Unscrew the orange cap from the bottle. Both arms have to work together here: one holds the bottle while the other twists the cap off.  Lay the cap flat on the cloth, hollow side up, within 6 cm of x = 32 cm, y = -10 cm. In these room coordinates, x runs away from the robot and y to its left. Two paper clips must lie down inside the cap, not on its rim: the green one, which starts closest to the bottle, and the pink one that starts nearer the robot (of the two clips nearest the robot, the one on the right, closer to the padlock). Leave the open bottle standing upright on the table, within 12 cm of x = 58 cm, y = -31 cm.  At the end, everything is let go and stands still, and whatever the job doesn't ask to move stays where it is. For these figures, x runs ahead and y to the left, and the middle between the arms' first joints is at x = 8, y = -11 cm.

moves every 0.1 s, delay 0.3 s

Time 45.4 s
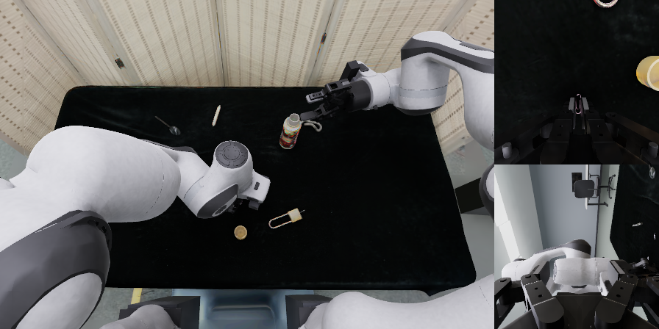C567 R534646351404500471500600500070e597583269 L492710308501600499465499406007e443559254

L489484466502509502500
L491490473502507501500
L494494478502506500498
L498496478502506500498
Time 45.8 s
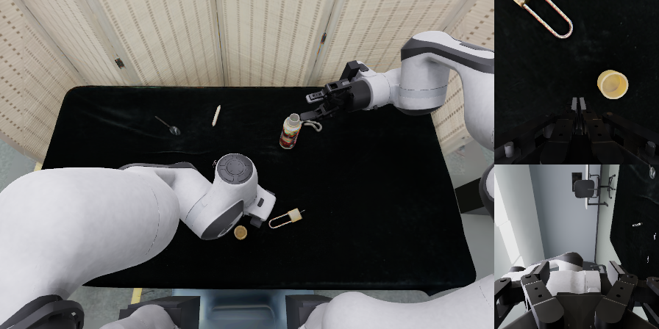C567 R534646351404500471500600500070e597583269 L494703296501600498454499411002e443554241

L499496480502505499498
L499495484502504499498
L498495489503503499498
L497496493503501500498
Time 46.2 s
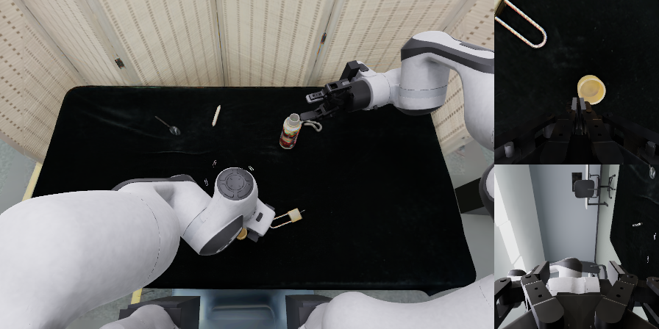C567 R534646351404500471500600500070e597583269 L493703289499600498449498414002e444553236

L497498494503501500498
L497499495
L498499496503500500498
L499499497
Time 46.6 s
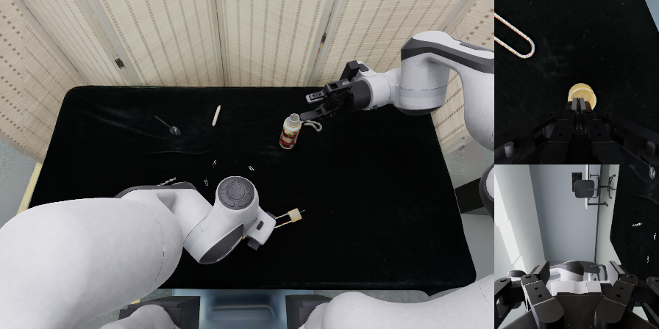C567 R534646351404500471500600500070e597583269 L493704285500600498447498415002e444552236

L500500498
hold
hold
hold
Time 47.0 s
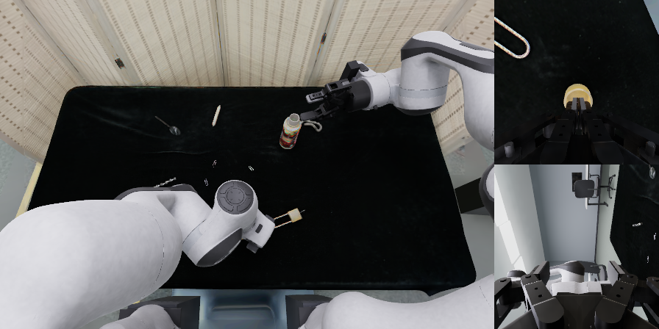C567 R534646351404500471500600500070e597583269 L493705284499600499447498416002e444553236

hold
hold
hold
hold
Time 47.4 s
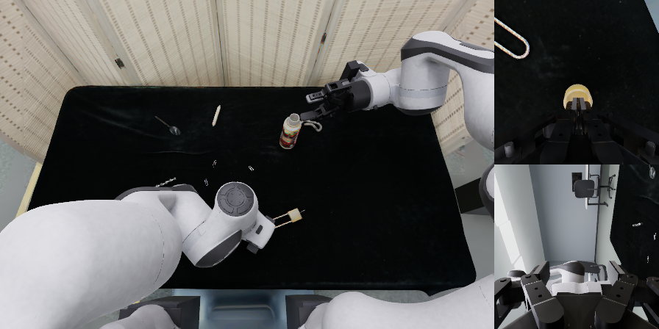C567 R534646351404500471500600500070e597583269 L493705284499600499447499415002e444553236

hold
hold
L499498501
L498498502
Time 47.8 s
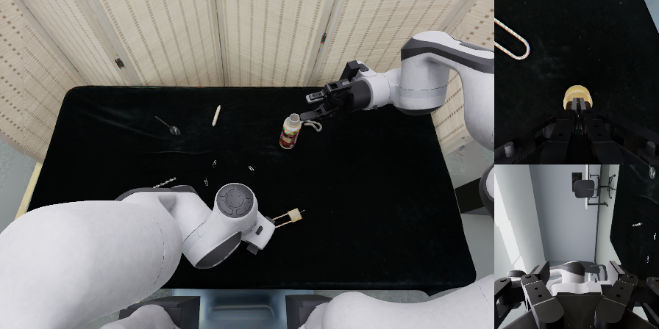C567 R534646351404500471500600500070e597583269 L493706283500600500447500415002e444553236

L498498502
L499498501
L500498501
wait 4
L500499500500500500530
L500500500500500500530
L499500500500500500529
L499500500500500500517
hold
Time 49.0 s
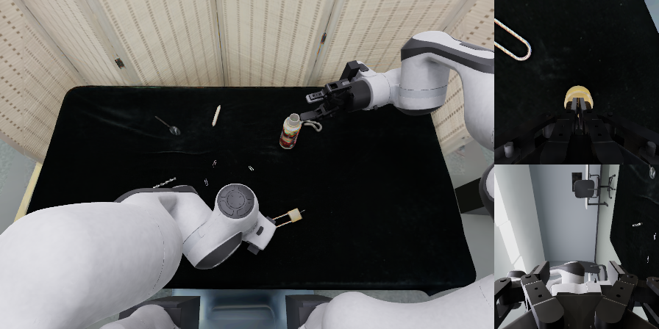C567 R534646351404500471500600500070e597583269 L493705283500600500447500415009e445552235

hold
hold
hold
hold
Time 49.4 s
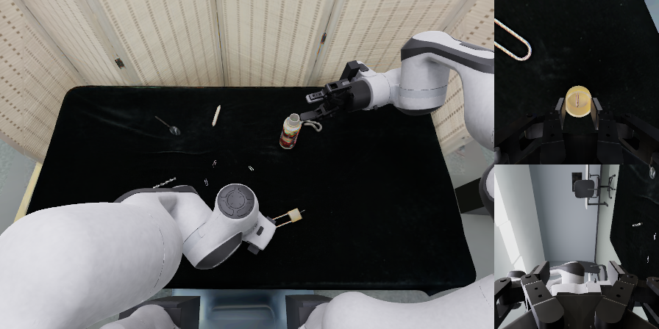C567 R534646351404500471500600500070e597583269 L493705283500600500447500415032e445552235

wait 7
L501497503
L501494506500501500500
L504493521500504500500
L506493534499506500500
L508495539499507500500
L510498547498508501500
L511503549497509501500
L513508551496509500500
